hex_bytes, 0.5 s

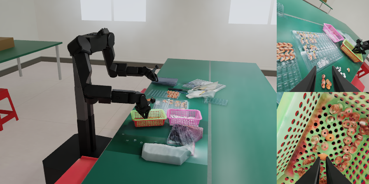R 50 774 1614, 25 96 15, 57 -2 -82, 10. L 150 665 2121, 48 25 -84, -64 -55 -54, 29. Camera 815, 0 34 94, 100 0 0

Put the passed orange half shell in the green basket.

7F37FB807800800800F07800800800800800800B3F
